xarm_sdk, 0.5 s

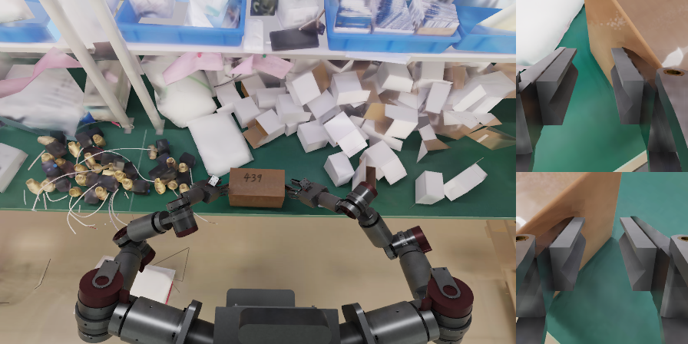R 496 -92 117, 54 43 -73, 63 -77 1, 25. L 492 182 119, 52 -30 -80, -51 -86 -1, 24. Camera 13 55 1274, 42 -1 -91, 2 -100 2
right.set_servo_cartesian([495.6, -92.5, 117.1, 179.2, -43.5, 39.8])
right.set_gripper_position(252)
left.set_servo_cartesian([492.3, 182.0, 118.7, -179.4, -37.2, -30.8])
left.set_gripper_position(244)

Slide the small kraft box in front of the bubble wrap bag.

right.set_servo_cartesian([495.5, -84.5, 118.6, 179.8, -43.9, 40.1])
right.set_gripper_position(262)
left.set_servo_cartesian([490.6, 185.2, 119.5, -179.5, -37.2, -30.2])
left.set_gripper_position(263)
